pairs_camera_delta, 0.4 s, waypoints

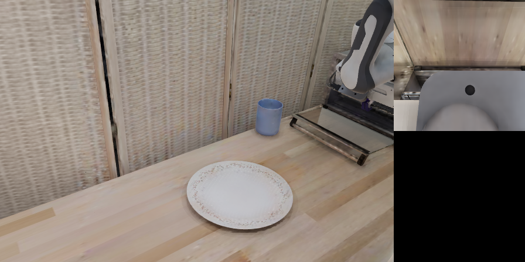R 535 -78 1053, 30 70 65, -54 -44 72, 0. Camera 566, 1 -87 -50

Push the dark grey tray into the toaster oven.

position x=+27 y=-10 z=+18 rotation rx=-1.0 ry=+0.3 rz=-0.6
